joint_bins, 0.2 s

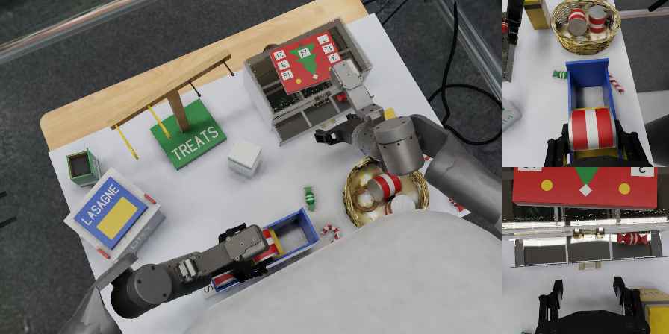R joints -13 36 -22 -98 54 38 -27, 361 -277 66, 50 0 -87, 1 -100 0, 65. L joints -28 47 84 -106 -21 15 -20, 206 -25 125, -1 -74 -67, -100 2 -1, 52. Camera 123 31 1012, 24 -12 -96, -44 -90 0

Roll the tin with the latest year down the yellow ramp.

128 128 128 128 128 128 128 228 128 128 128 128 128 128 128 40
